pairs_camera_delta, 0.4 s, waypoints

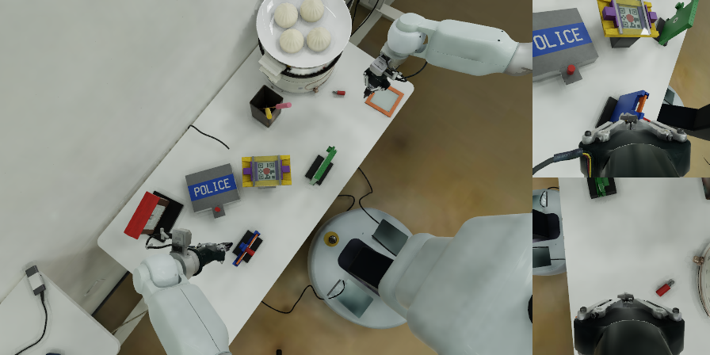R 350 -285 1139, -10 34 93, -69 -70 19, 0. L -107 204 977, 46 -5 89, 89 9 -45, 0. Camera 1176, 0 -17 -99

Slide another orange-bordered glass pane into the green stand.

R: position x=+48 y=-66 z=+57 rotation rx=+10.2 ry=+8.3 rz=+2.2 | L: position x=+0 y=+0 z=+0 rotation rx=+0.0 ry=+0.0 rz=+0.0
